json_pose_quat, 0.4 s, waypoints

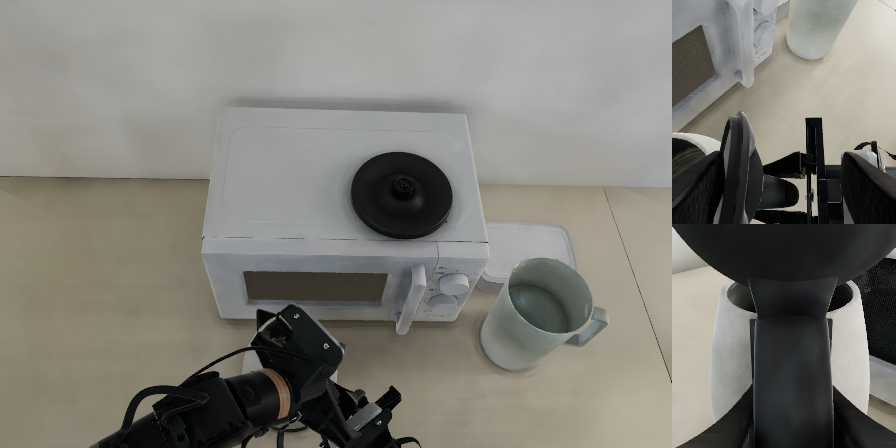R 229 -21 167, 76 60 -25, 62 -78 -1, 30. L 214 -35 300, 38 -56 -73, -76 -64 9, 65. Camera -2 -1 981, 54 -5 -84, -2 -100 4
{"right": {"position": [0.229, -0.021, 0.167], "rotation": [0.205, -0.747, -0.258, -0.577], "gripper": 0.030}, "left": {"position": [0.214, -0.035, 0.300], "rotation": [0.190, 0.851, -0.378, 0.310], "gripper": 0.065}}

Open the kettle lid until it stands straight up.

{"right": {"gripper": 0.000}, "left": {"position": [0.216, -0.033, 0.308], "rotation": [0.191, 0.849, -0.375, 0.319], "gripper": 0.064}}
